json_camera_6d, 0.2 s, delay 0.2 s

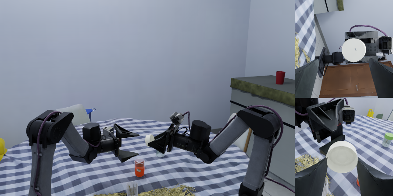R 23 178 1211, -93 -25 28, 34 -29 89, 48. L -51 195 1226, 90 -11 42, 5 -94 -35, 87. Camera 676, 0 -97 -23
{"right": {"position": [0.023, 0.178, 1.211], "rotation": [0.143, -0.924, -0.355, 0.345, -0.289, 0.893], "gripper": 0.048}, "left": {"position": [-0.051, 0.195, 1.226], "rotation": [-0.428, -0.333, 0.840, 0.048, -0.937, -0.347], "gripper": 0.087}}

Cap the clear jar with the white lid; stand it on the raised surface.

{"right": {"position": [0.018, 0.178, 1.207], "rotation": [0.221, -0.919, -0.326, 0.398, -0.220, 0.891], "gripper": 0.003}, "left": {"position": [-0.054, 0.183, 1.227], "rotation": [-0.391, -0.201, 0.898, -0.044, -0.971, -0.237], "gripper": 0.087}}
